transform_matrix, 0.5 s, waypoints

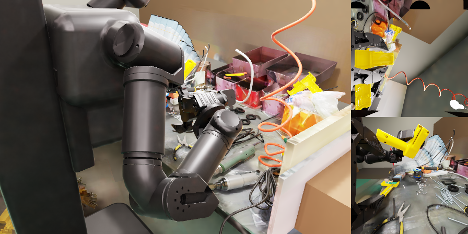R 213 -23 151, 13 90 -41, -10 -40 -91, 108. L 336 47 253, 47 -86 21, -85 -37 37, 46. Camera -332 -764 602, 54 70 -47, 79 -61 0
right matrix: 0.986 -0.102 0.129 0.213 -0.159 -0.399 0.903 -0.023 -0.040 -0.911 -0.410 0.151; gripper: 0.108
left matrix: 0.244 -0.850 0.468 0.336 0.350 -0.373 -0.859 0.047 0.905 0.373 0.206 0.253; gripper: 0.046

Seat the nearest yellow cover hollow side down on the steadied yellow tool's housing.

right matrix: 0.829 -0.513 0.222 0.261 -0.057 0.319 0.946 0.024 -0.556 -0.797 0.235 0.231
left gripper: 0.000
